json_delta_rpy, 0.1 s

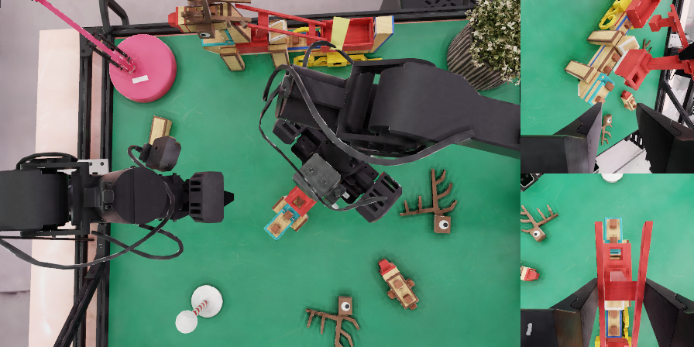R 31 -27 243, -38 34 -86, 69 72 -2, 34. L 5 116 251, 1 -64 -77, 1 -77 64, 28. Camera 13 -20 822, 5 13 -99, 0 -99 -13

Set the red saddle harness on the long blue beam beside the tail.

{"right": {"position": {"x": 0.0, "y": -0.4, "z": -1.7}, "grip": 0.25}, "left": {"grip": 0.36}}
